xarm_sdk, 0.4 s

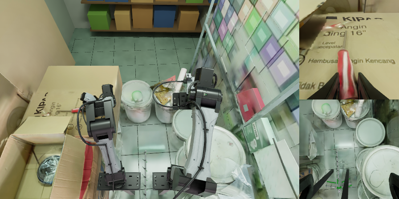R 273 -173 445, 47 0 -88, 0 -100 0, 98. L 370 366 218, -2 95 -31, 100 2 -1, 25. Camera -94 1 1041, 54 -2 -84, -1 -100 2
right.set_servo_cartesian([272.5, -173.1, 444.7, -179.8, -28.3, 0.1])
right.set_gripper_position(849)
left.set_servo_cartesian([369.7, 366.0, 218.5, -177.4, -71.9, 88.4])
left.set_gripper_position(218)

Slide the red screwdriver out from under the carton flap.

right.set_servo_cartesian([272.6, -173.1, 444.8, -179.8, -28.3, 0.1])
right.set_gripper_position(850)
left.set_servo_cartesian([369.7, 364.6, 214.4, -176.0, -70.9, 86.6])
left.set_gripper_position(680)
